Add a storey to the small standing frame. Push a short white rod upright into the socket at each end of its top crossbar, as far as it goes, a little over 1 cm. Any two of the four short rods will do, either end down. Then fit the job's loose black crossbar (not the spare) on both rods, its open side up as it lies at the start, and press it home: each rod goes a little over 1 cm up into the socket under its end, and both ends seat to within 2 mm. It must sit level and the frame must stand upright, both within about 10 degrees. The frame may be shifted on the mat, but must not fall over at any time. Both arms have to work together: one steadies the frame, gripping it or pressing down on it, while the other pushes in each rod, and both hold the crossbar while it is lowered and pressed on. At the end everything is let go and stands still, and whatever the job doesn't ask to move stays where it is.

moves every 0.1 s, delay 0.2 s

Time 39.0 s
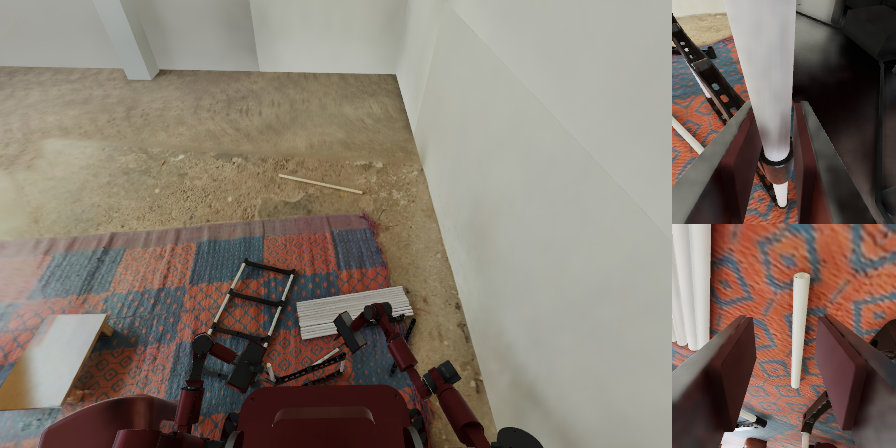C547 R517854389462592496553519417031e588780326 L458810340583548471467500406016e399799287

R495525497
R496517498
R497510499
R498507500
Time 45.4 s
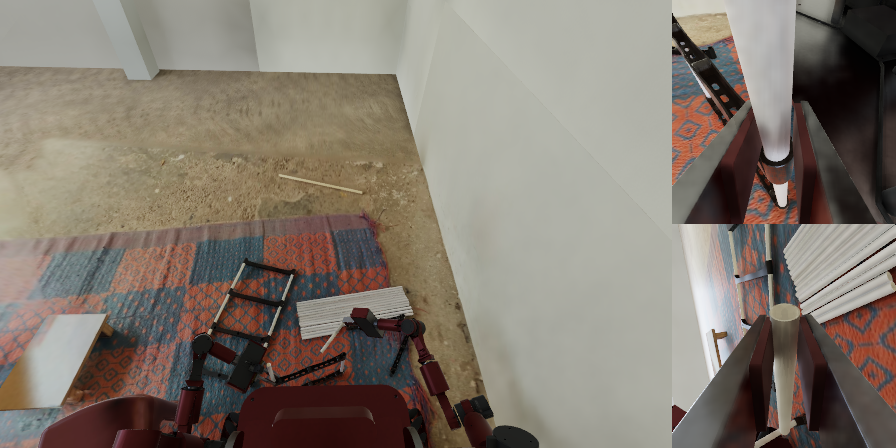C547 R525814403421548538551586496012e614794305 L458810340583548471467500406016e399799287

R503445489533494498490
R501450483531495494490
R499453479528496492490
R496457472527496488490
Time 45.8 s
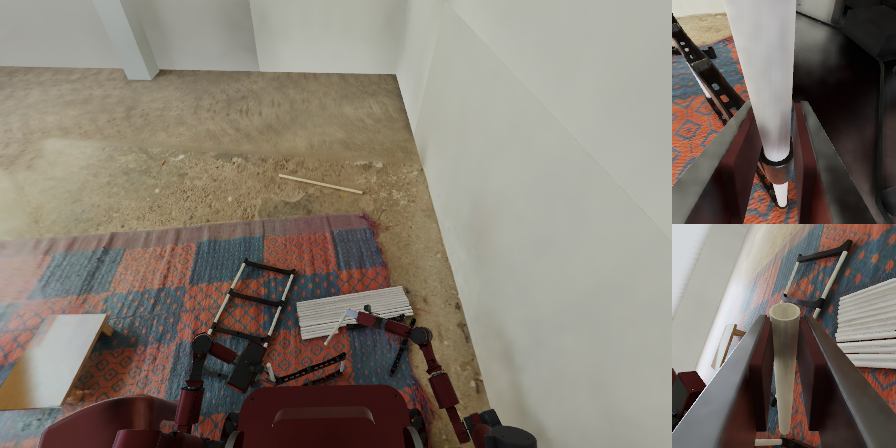C547 R526790399418528550551576541012e620796297 L458810340583548471467500406016e399799287

R494460466528495485490e512501490
R493465459527494481490
R491470454524494478490
R490478457519494480490
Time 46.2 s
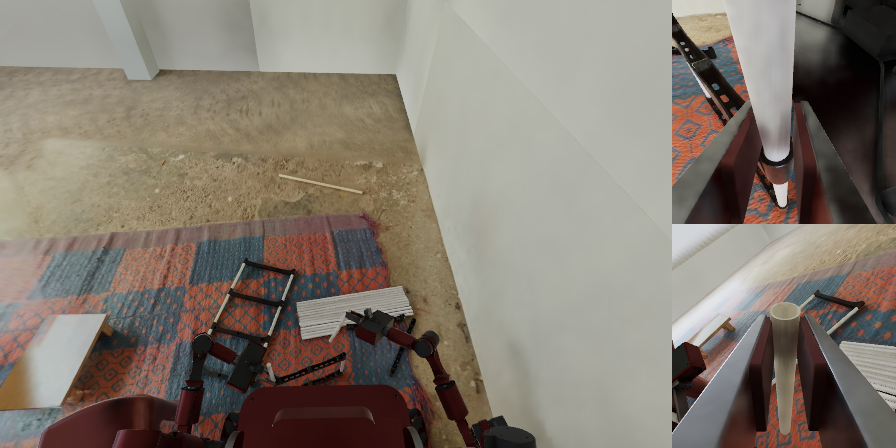C547 R524772384420525554560539570012e625796294 L458810340583548471467500406016e399799287

R491485463515495482490
R494494474510496486490
R495499483507497491490
R497503492503498496490
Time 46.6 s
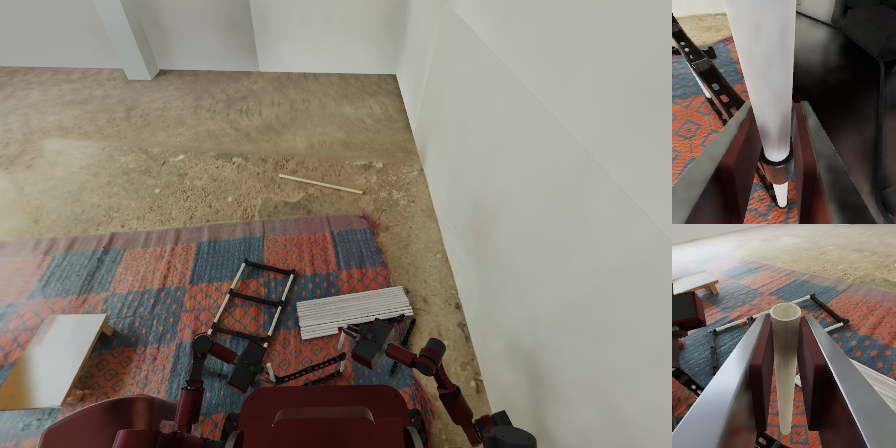C547 R520766368423533555559505580012e627794297 L458810340583548471467500406016e399799287

R498505499
R499505501
R499503500
hold
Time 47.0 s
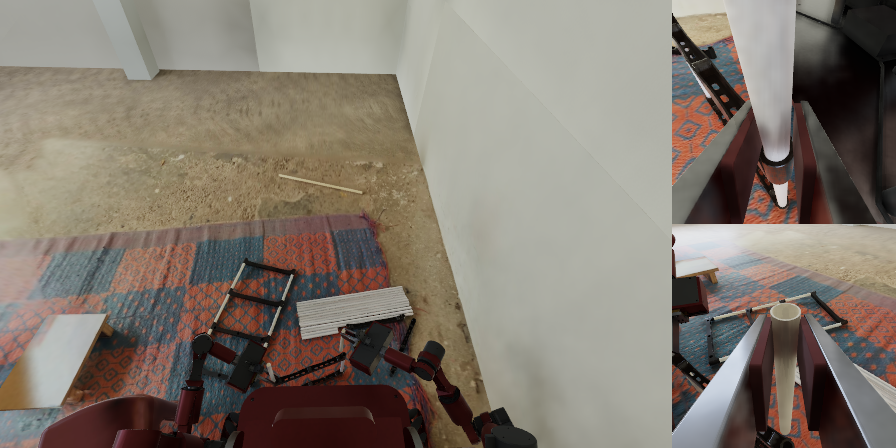C547 R519767366423534554558500581012e627794298 L458810340583548471467500406016e399799287

hold
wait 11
R504502498
R509504497
R510505496500502500490
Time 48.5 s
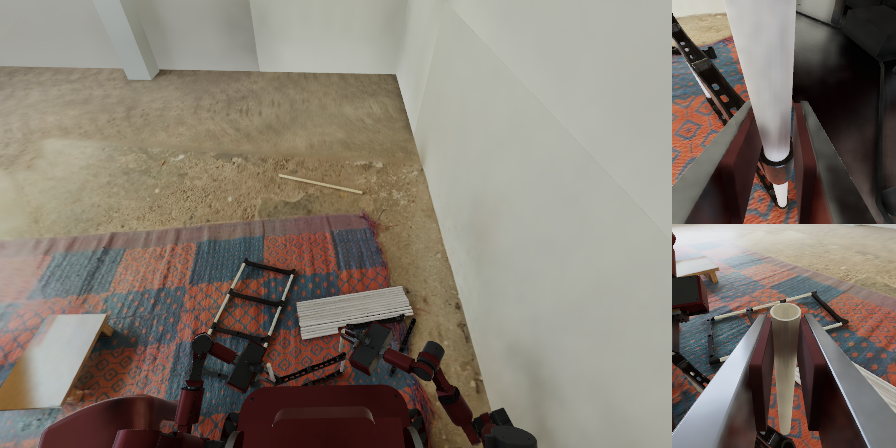C547 R520768366424534554558500581012e628794296 L458810340583548471467500406016e399799287

R510504496
R505506498
R501508501
R499507500500499500490
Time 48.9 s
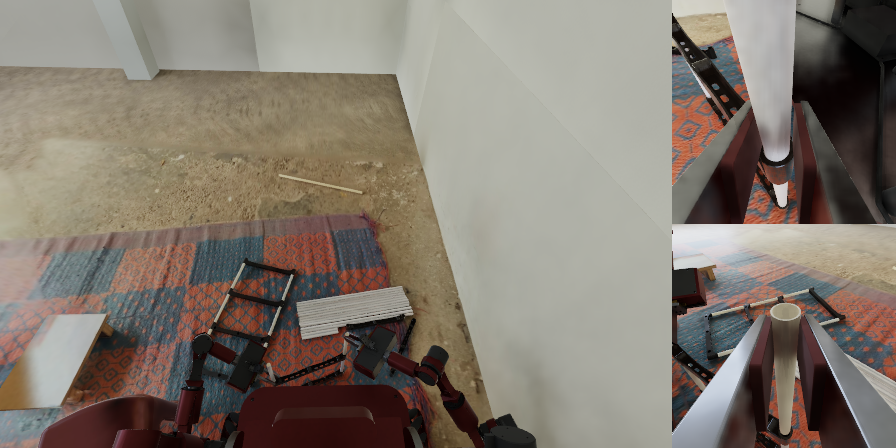C547 R523770364424534556559500581012e632795293 L458810340583548471467500406016e399799287

R499506500
R500505501500499500490
R500505501
R500505501500499500490
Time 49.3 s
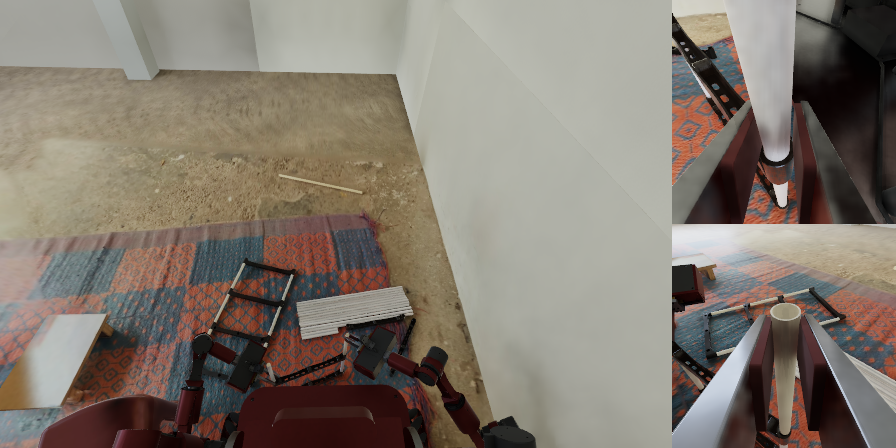C547 R523773365424534555558500581012e633795291 L458810340583548471467500406016e399799287

R499504500
R499505500
R500507500
R500505500
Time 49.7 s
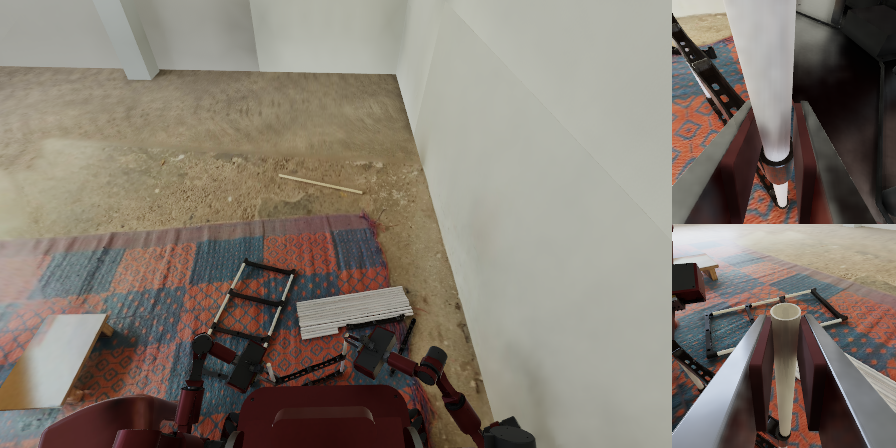C547 R522774365423533554557499582012e634795291 L459810340583548471467500406016e399799287

R500503499
R501503499
R501503499
R500503499
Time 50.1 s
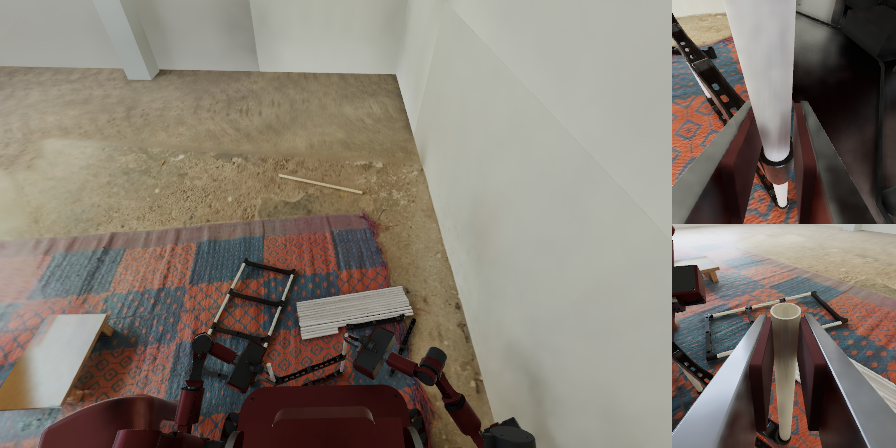C547 R522774365422532554557499582012e634795290 L459810340583548471467500406016e399799287

R500503500
R501502500
R500502499
R500503499
R501503500
R501503500
R500503499
R500503499
R500500499
R501498500
R500494500
R499488500
R498484502
R495480503500501499490
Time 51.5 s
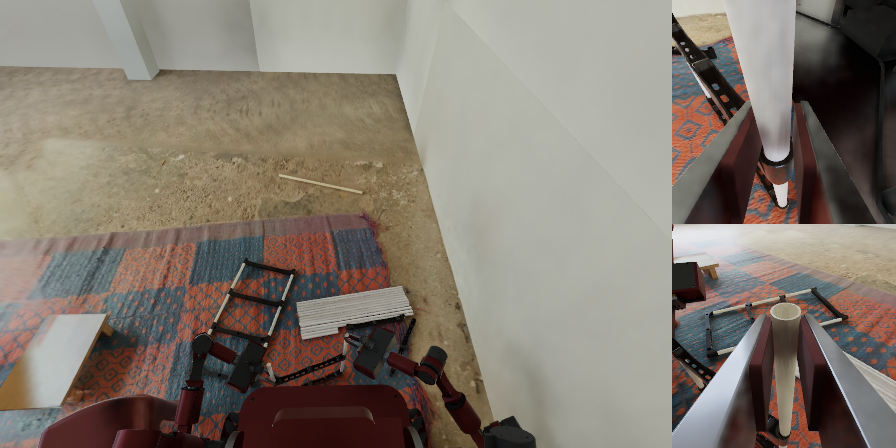C547 R523773365423535554557500582012e633794293 L459810340583548471467500406016e399799287

R494485503
R494491503
R497500503
R498506502500499501490
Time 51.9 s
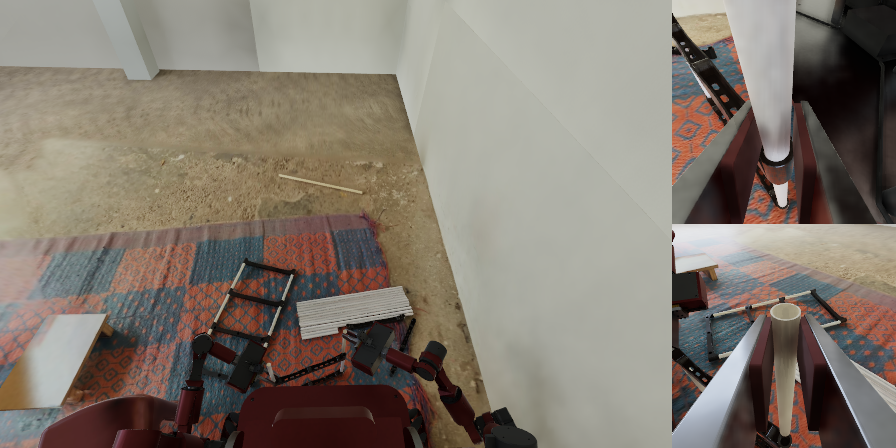C547 R520767366424535554558500582012e629794298 L459810340583548471467500406016e399799287

R499506501
R500504500
hold
hold
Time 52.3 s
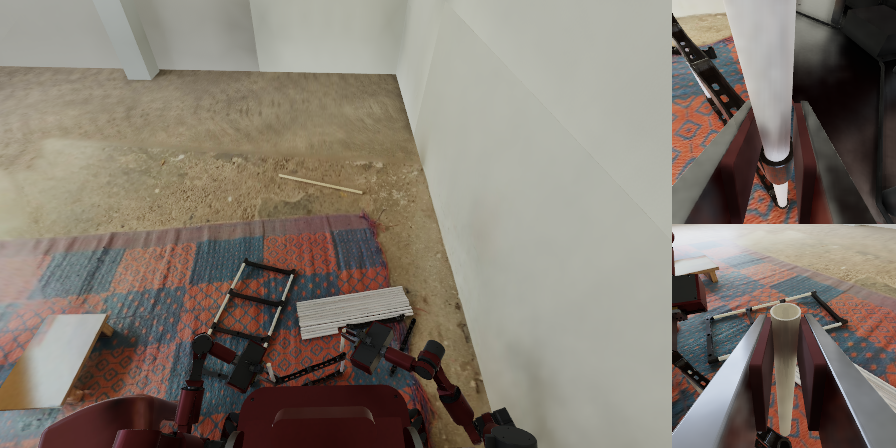C547 R520768367423534554558500582012e629794297 L459810340583548471467500406016e399799287

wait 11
R503501498
R506502495
R506503495500501499490
R506503495
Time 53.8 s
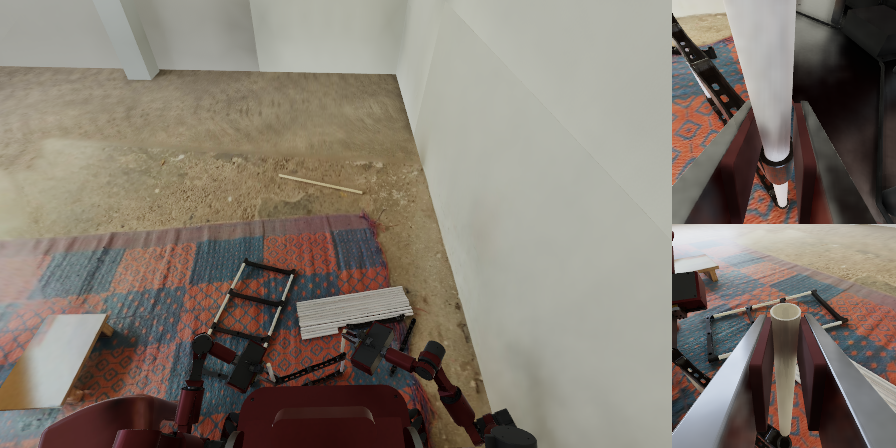C547 R521769366423535554557500582012e630794296 L459810340583548471467500406016e399799287

R503505497
R501507500
R500506500
R499506500
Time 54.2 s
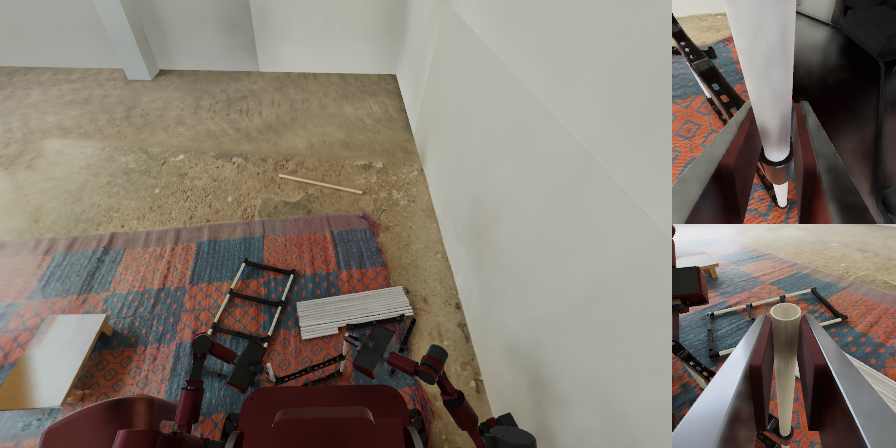C547 R522771364424535554558500581012e632794294 L459810340583548471467500406016e399799287

R500506501500499500490
R500505501
R500505501
R500505500
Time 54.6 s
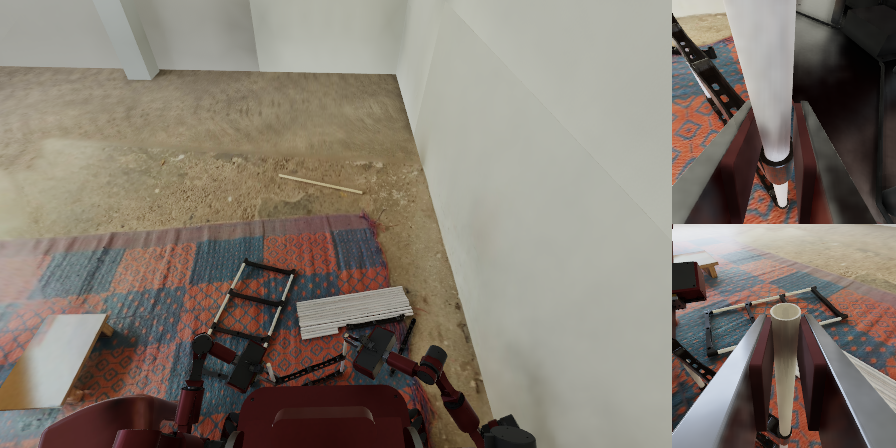C547 R522773365423535554557499582012e633795292 L459810340583548471467500406016e399799287

R500505500
R500506500
R500505500
R500503500
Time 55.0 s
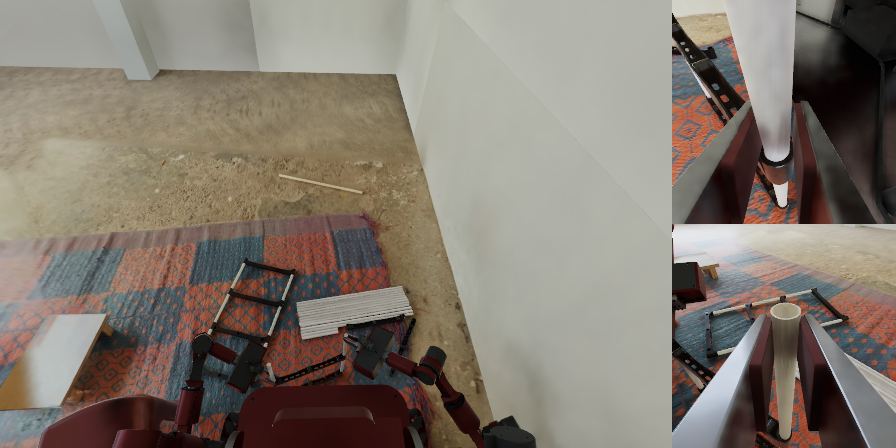C547 R522774365423533554557499582012e633795291 L459810340583548471467500406016e399799287

R501503499
R501502499
R500502500
R500503500
R501503500
R501503499
R500502499
R500502500
R501503500
R501503499
R500503499
R500501500
R501498500
R500493500
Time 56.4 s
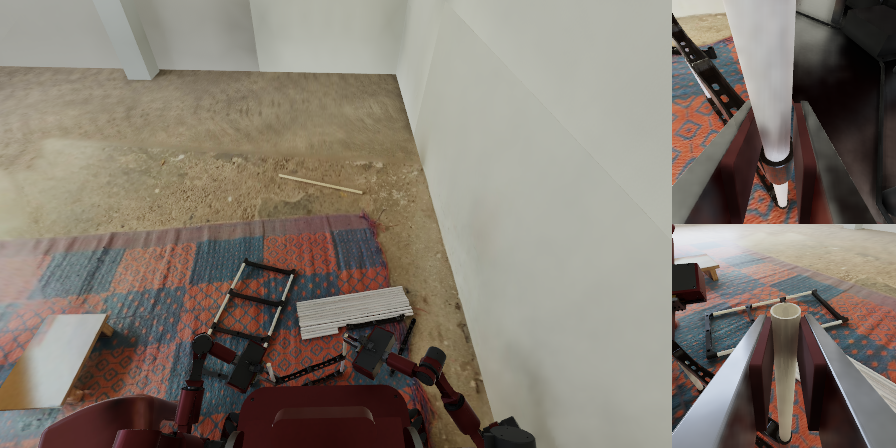C547 R522774365423533554557499582012e633795291 L459810340583548471467500406016e399799287

R499488500
R498484502
R496481502
R496486503501500501490
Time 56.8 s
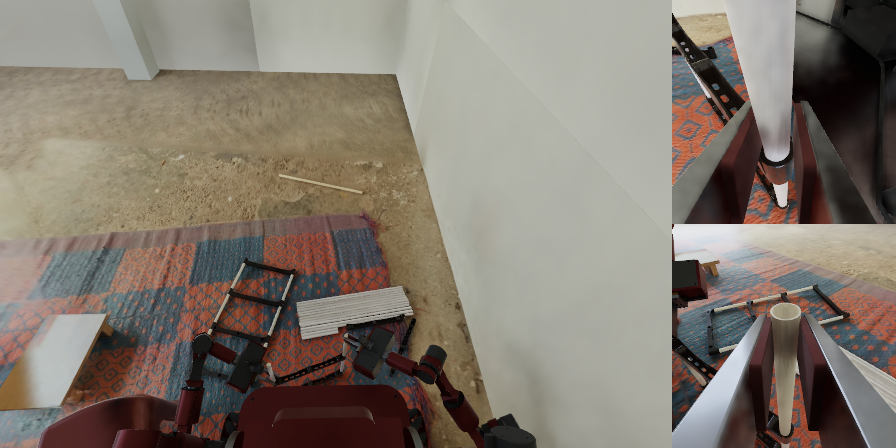C547 R522771365423536553557500582012e632794294 L459810340583548471467500406016e399799287

R495492503
R497501502
R498506501
R499505501
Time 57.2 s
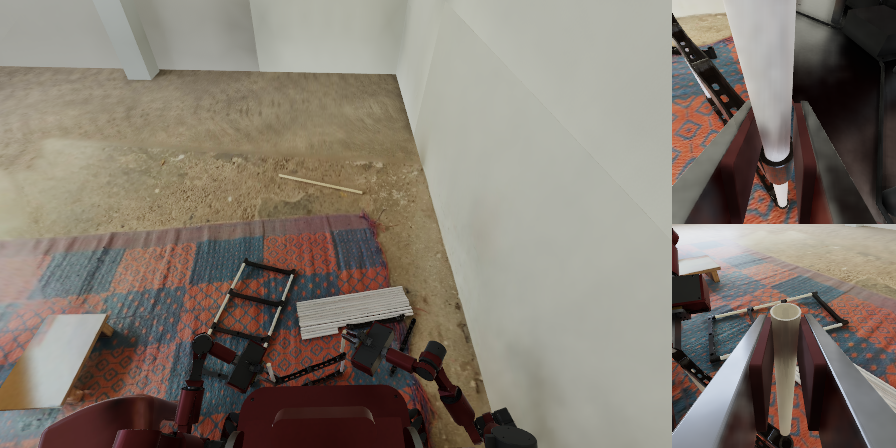C547 R520767366423534554557500582012e629794297 L459810340583548471467500406016e399799287

R499504501
R500502500
hold
hold
